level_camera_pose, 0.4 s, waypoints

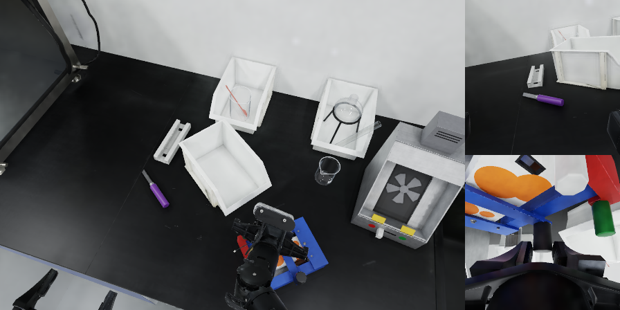R 99 678 251, 30 59 75, -93 0 37, 22. L -281 623 102, 32 6 94, 93 19 -33, 98. Camera 790, 0 84 54, 100 -1 0
R525669313530559575407500537022 L430656276532506594593519467098

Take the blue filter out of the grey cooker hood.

R523674312531558575408499539000
